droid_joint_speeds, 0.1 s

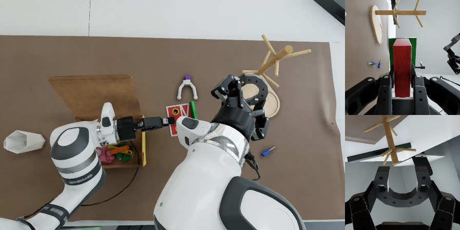R joints 44 -4 -5 -111 -67 109 -64, 584 -191 362, 70 -54 -46, 69 69 23, 72. L joints -12 9 -14 -127 -110 116 50, 528 -6 190, 18 -98 -7, 2 -6 100, 28. Camera 462 0 751, 15 -2 -99, 1 -100 2

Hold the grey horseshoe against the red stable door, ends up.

[0.01, 0.26, 0.06, 0.57, 0.65, -0.29, -0.12, 0.63, 0.00, 0.00, 0.00, 0.00, 0.00, 0.00, 0.00, 1.00]
